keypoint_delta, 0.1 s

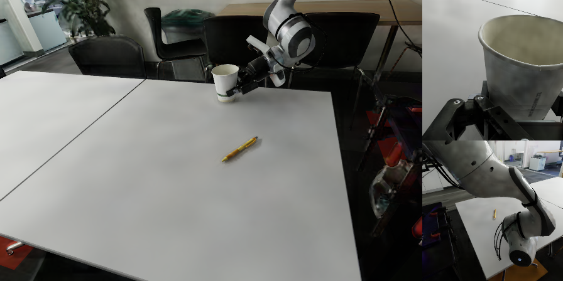R 23 386 793, -89 34 -30, -34 -5 94, 67. Camera 427, -4 61 79, 100 7 0

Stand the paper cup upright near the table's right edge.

R497507499504489476491498517
